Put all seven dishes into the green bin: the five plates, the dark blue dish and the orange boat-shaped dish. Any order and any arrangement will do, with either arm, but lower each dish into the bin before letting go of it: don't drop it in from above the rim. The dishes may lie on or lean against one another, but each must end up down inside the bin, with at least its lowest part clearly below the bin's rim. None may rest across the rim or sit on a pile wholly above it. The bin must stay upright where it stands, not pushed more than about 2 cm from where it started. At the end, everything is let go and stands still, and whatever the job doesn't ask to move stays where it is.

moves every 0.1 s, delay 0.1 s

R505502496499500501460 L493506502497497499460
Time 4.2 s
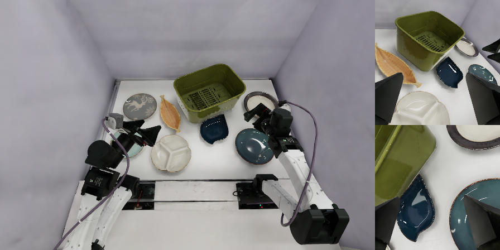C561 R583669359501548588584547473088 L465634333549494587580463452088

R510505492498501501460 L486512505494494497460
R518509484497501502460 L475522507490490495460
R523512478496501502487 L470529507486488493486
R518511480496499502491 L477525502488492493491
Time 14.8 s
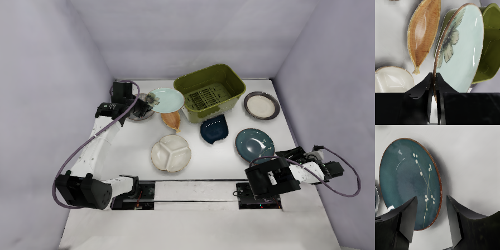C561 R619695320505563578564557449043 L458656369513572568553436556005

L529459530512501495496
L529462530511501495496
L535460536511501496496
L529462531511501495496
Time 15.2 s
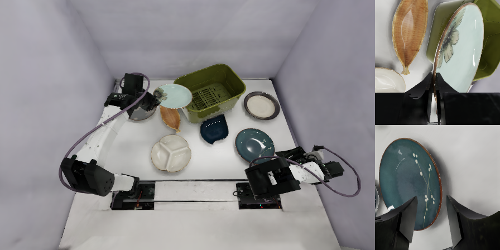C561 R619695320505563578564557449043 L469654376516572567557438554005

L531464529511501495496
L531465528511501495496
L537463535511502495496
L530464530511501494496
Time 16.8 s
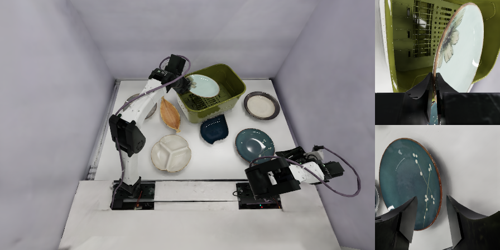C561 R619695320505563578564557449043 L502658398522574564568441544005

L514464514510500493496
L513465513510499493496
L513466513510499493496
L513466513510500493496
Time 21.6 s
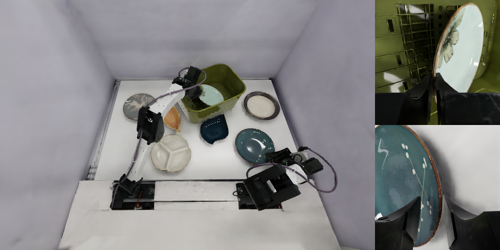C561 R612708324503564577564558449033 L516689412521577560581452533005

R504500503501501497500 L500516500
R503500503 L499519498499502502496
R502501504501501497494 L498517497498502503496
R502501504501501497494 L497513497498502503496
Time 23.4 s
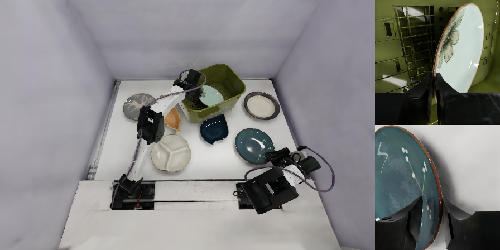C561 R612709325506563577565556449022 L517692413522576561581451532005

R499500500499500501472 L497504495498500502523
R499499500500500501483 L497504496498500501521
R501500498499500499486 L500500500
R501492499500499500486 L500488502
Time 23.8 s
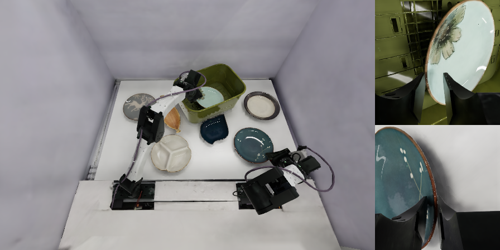C561 R612708326505562578564558449014 L515695410520580557583455533027

R501484499501499501486 L498478503502499498500
R501467499504499506490 L493459501504497497500
R500452501509498510490 L489441501506495495500
R497438508509494510489 L479429497507492494515
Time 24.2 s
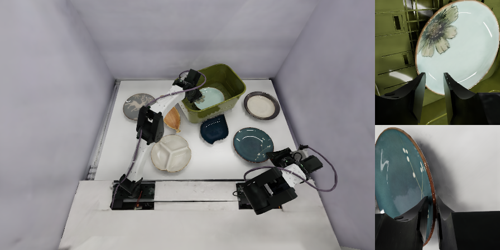C561 R611700326501560580560564452006 L515685409521578559582453532029

R493431515507490508494 L470425495507490494515
R484425526507485508495 L455437493505487494511
R473419534509483511495 L440454492502485495500
R474439527508488513495 L449484497499487498500
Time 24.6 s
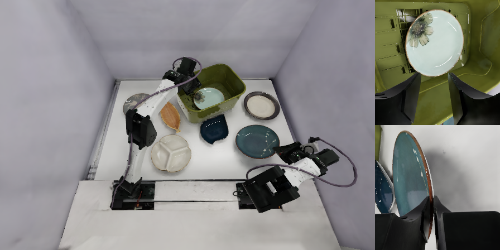C561 R611683332491560580568563461006 L504660405522570568576444533041

R474447524508492515495 L453501499497488499500
R476451523507494515495 L459512500497490499500
R475444528508492513495 L456517496496490499500
R480447525509493511495 L463508502499491498500
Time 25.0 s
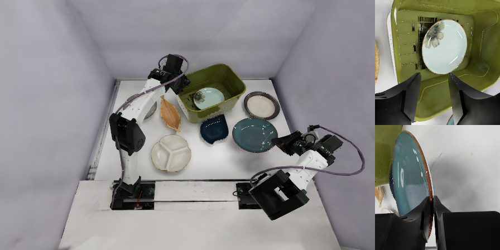C561 R606675336481559578566567466006 L493662401517573566574447541041

R481448526508494510495 L463501504503492496500
R480450526507494511495 L464502504504492495500
R476444531507492510495 L458511500502492496500
R479449526508494510495 L466509505501493496500
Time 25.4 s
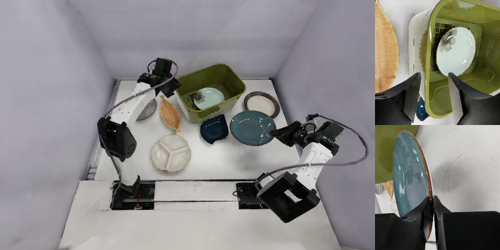C561 R600666344471557577567570473006 L479662397512572568569445546041

R479452527507495510495 L466510505502493496500
R478454529506495509495 L466513504502494496500
R475450536506493508495 L460520499501493496500
R480452531508494507495 L466514503502494497500
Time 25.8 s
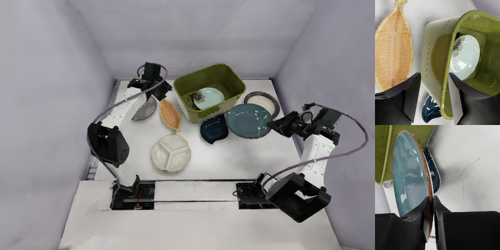C561 R595660350465558574566571476006 L470665395510572569565443550041

R481454533508496506495 L467512503503495497500
R480455535508496505495 L467514502503496497500
R476453542508494504495 L461520499502495497500
R479455536509494505495 L467516502502495498500
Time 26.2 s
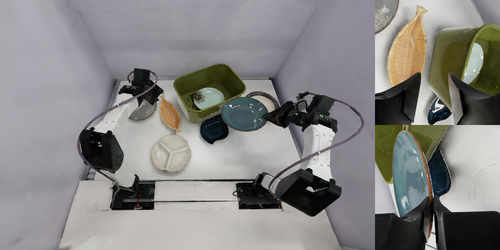C561 R589656358459559570566572478006 L459668392507571570561441553041

R480457536509496504495 L468516502502496498500
R479458537509496503495 L468516501503496498500
R474456543510495503495 L460521497502495498500
R476458537510495504495 L466518500502496498500
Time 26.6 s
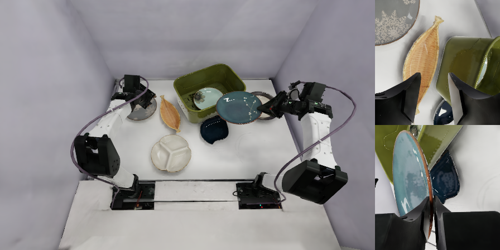C561 R582652368455560566569571482006 L447673389504571571557440557041

R477460537510496504495 L467516501503496498500
R477460539510496503495 L468517500503496498500
R472459545511495502495 L461522496503495498500
R474461536510496503495 L467518498502496498500
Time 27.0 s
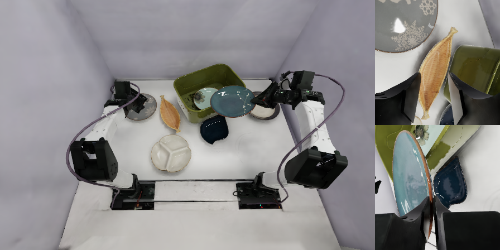C561 R576651376453562563571569485006 L438676386501570572553439559041

R474463535510496503495 L467517499503496498500
R474462537510497503495 L467517499503497498500
R470461543511496503495 L461521495503495497500
R474463535510496504495 L468518497503496498500
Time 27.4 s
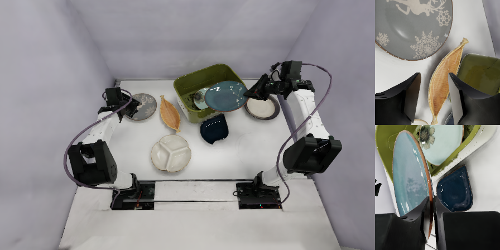C561 R569650386452563560574566489006 L428681383498569572549437561041

R473466533509496504495 L468517496503496498500
R473465534509497504495 L468517496504496498500
R468463539510496503495 L461520493505494497500
R471464532510496504495 L467517495504495498500
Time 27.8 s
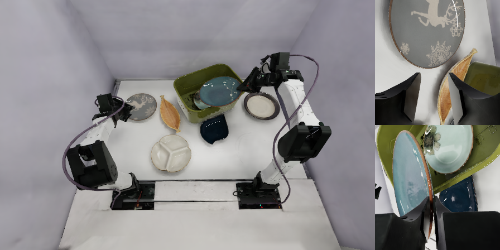C561 R562651395451565558577564493006 L418686379494568573544435563041

R471467530510496505495 L473516498504496498500
R473468528509497505495 L479512501505497498500
R473466530510497504495 L479514501505496497500
R473464529511497505495 L479516499504495497500
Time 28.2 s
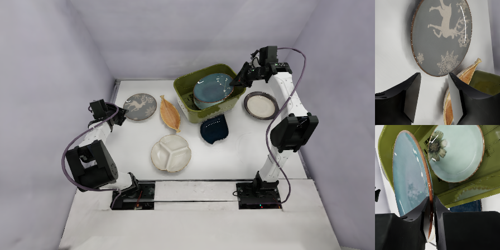C561 R554653405450567555579562497006 L410689376491565575539433563041

R478465520510498505495 L484513502503496497500
R482464515510498506495 L491516506502498498500
R485463514510499506495 L495518509501499497500
R485462515511499507495 L497522509500499497500
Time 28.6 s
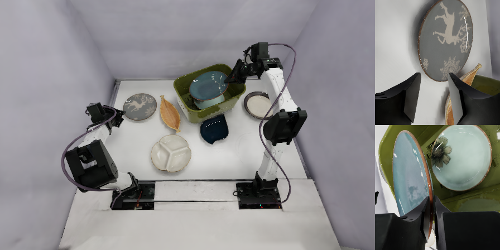C561 R550654409450568554580560498006 L408689377489562578539431561041

R485462515511499507495 L499526509499499496500
R485463513511499507495 L500526508499499496500
R485463512511499507495 L501525508499499496500
R485462512511498507495 L501524508499498497500
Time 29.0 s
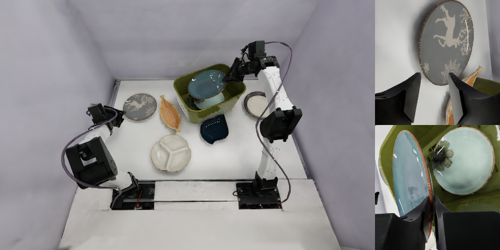C561 R548655411450568554580560499006 L407692378489562578538430561041

R486461512511498507495 L500524508499498497500
R488460511511499507495 L500522507498499497500
R491462507511499507495 L499520505498498497500
R492462504510499507495 L498517503498498497500
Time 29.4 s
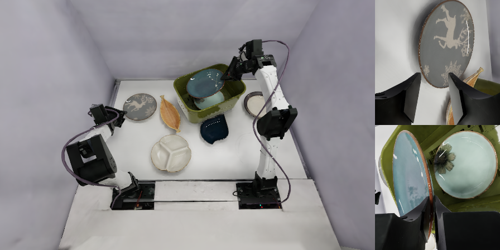C561 R547655413450568553580559500006 L408694379489561578538430560041

R492460504511499508495 L498516503498498497500
R492460504511499508495 L498517503497498498500
R492460505511499508495 L499517502497498497500
R492460505511499507495 L499516502497499498500
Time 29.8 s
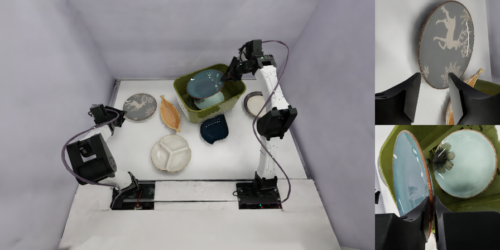C561 R546654413450568554580560500006 L408696380490562577536430561041

R492462505511499507495 L499510501
R493470503509499506495 L499504501
R494482501505498505495
R497489498503499502495
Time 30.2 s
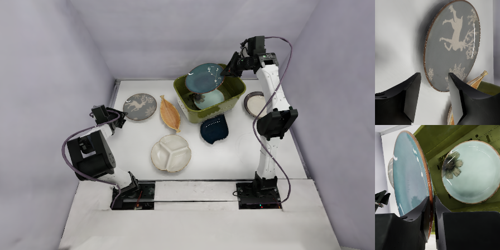C561 R545647415447561559577564505006 L407698380490563577535430562041

R499494496
R501496497
R501499498
R501503500
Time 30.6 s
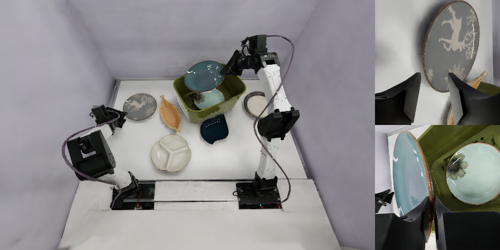C561 R544643414445558560576565507006 L407698380489563577535430562041

R501508501
R501510501
R501509501
R501506501
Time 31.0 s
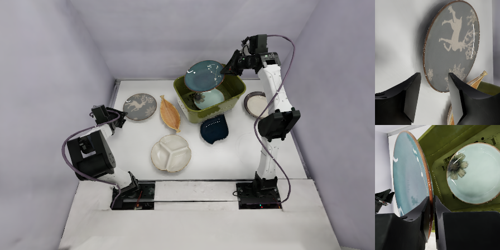C561 R544645413445559559576565506006 L407698380489563577535430562041

R501502502
R500501502
R500501502
hold
R501501502
R501501502
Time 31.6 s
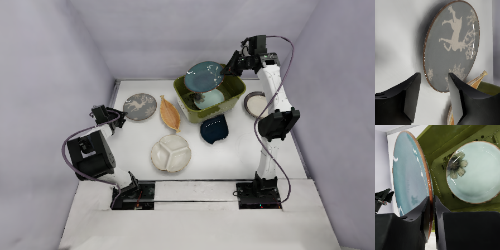C561 R544645413445559559576564506006 L407698380490563577535430562041

R502501502
R503506504500500499495 L501506501
R504512505500499498495 L501510503
R506523509501497496495 L501514504
R509535511501496495495 L501514506
R512549513500495493495 L501512507
R513554513500494493495 L501509508504499501500
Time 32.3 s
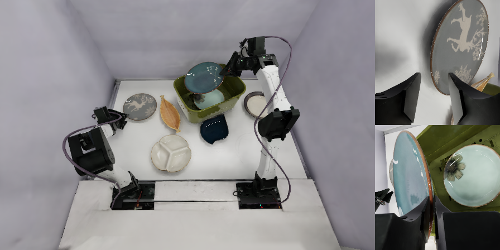C561 R544652415445561558578562509006 L408704380490566575535432564041

R513551513502493493495 L501507509504499501500
R515550515504493493495 L502505511504499501500
R515553514503493493495 L502501513504499501495
R513556512502493494495 L503499514504499501495
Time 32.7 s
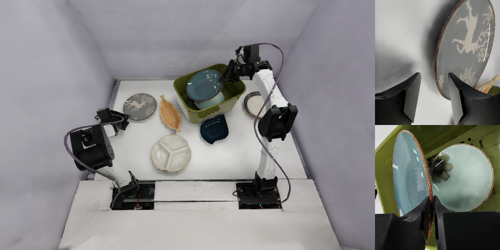C561 R547664418446563557582556516006 L409708382491565575535431564041

R510546509501495495495 L502496512503499501500
R507544506499496497495 L500495512503499501495
R506540503499497498495 L499494512504499501495
R506538502 L498493512504499501500
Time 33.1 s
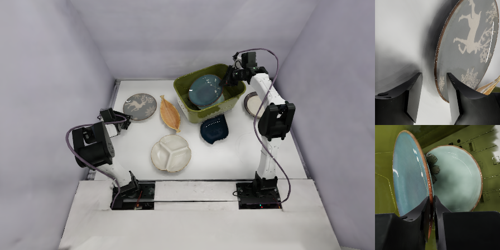C561 R548674420447564556583552520006 L411710383491566575535432565033

R506537501 L498491513505499501500
R506532500 L498491513504500501500
R506526501 L499491513504500501500
R506526500 L499492513504500501500
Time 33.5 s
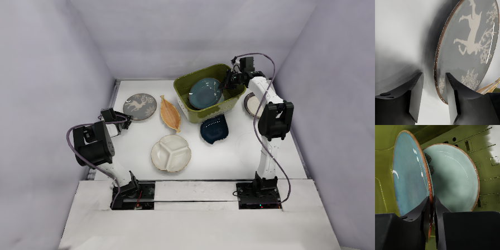C561 R548679420447563556583551521006 L411711384491565575534431564033

R506526498497499500495 L499492512504500501500
R506527497496499500495 L499492511503499501500
R506526497496499500495 L498493511503499501500
R506523497496499500495 L499494511503499501494
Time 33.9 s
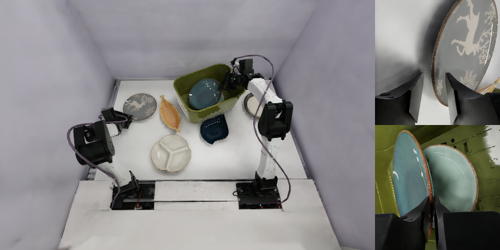C561 R548681420447563557583551522006 L411711384491565576535431564033

R506522497496499500495 L499494512503500501494
R506521496495499500495 L499494511
R506522496495499500495 L498492510
R506522495495499500495 L498492509
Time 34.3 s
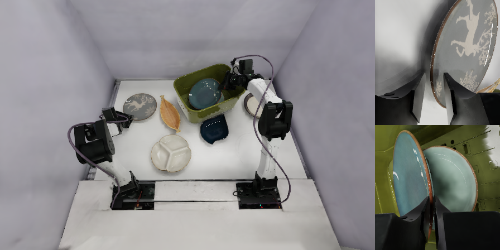C561 R548682421447562557583551522006 L412711385491565576535431563027

R506522495495499500495 L498492509
R506521495495499500495 L498492509
R505519495495500500495 L498493508
R504517495495500499495 L498493505
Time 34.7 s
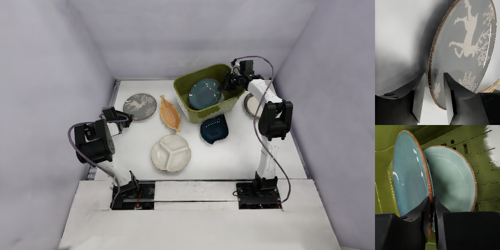C561 R548683421445561557582552523006 L412710387490564576535430563027

R503515495495501498495 L499496503
R501511495496501498495 L499497502
R501510495496501497495 L499497502
R502510495496501497495 L499497501
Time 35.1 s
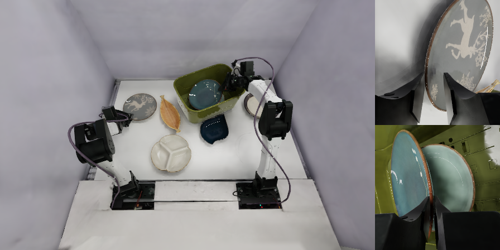C561 R549684421444561556582553523005 L411710387490563577535430562027

R502509496496501497495 L500498501
R503509496497501497495
R503508497497501497495
R504507498498501497495
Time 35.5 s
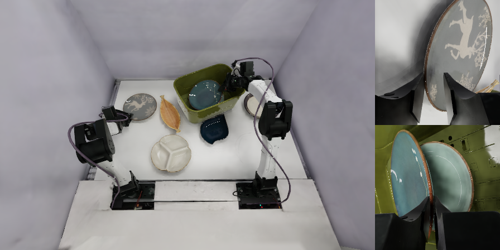C561 R549685420444562555582554521005 L411710387490563577535430562027

R504506499498501498495
R503505499
R502504500
R502501501
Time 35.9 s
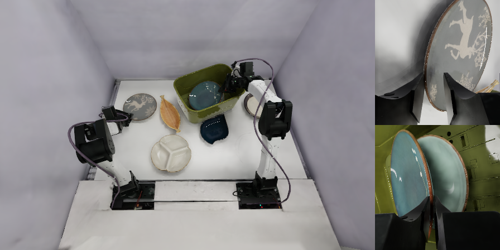C561 R549687419445564553582554520005 L411710387490563577535430562027

R502499502
R502497503
R501496504503500499495
R501496504503500499495
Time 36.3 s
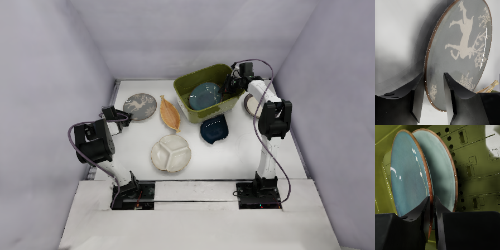C561 R549687419445565552582554519005 L411710387490563577535430562027

R501496504503500499495
R501496504
R501496504
R500496503
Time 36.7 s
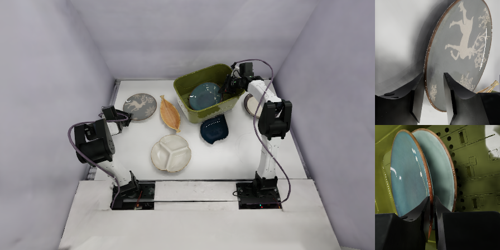C561 R549687419445565552582553520005 L411710387489563577535430562027

R501496503
R500496503
R501496503
R500496503
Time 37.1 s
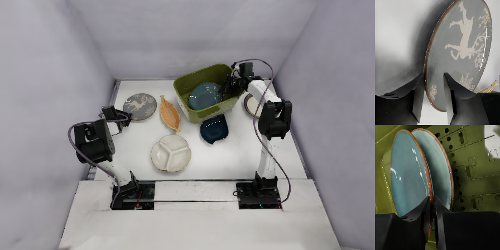C561 R549687419445565553582553520005 L411710387489563577535430562027

R500496503
R500496502
R500496502
R500496501
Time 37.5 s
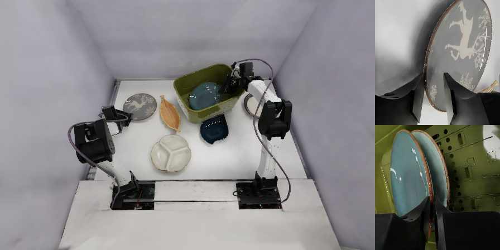C561 R550687419446565553583552520005 L411709387489563577535430562027

R499497501
R499497500
R498497500
R499497500
R499497499500500501522 L500500500500500499473
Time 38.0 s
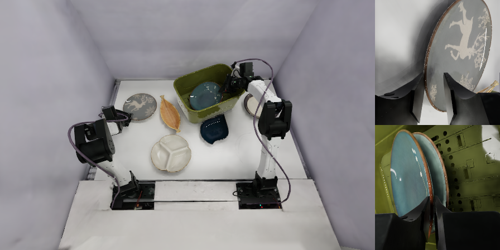C561 R550687420447565554583551520006 L411709387489563577535430562022

R499497500500500501522 L500500500500500499473
R498496499500499501520 L500499500500500499483
R494495496499498504500 L500502497498500500495
R496488495499498504500 L500496497498500500495
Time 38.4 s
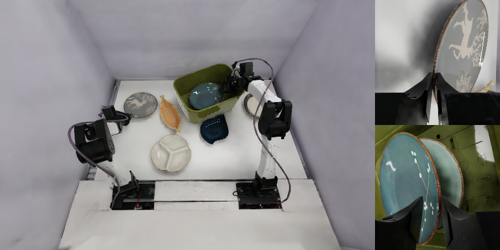C561 R552688421450566556585549519027 L411708388490561578534428561006

R499481494498499504500 L500488497498500500495
R504464493499504505500 L500472497499500499495
R508448491499510505500 L501459497499500498495
R517433488500517506515 L506445499500499497496
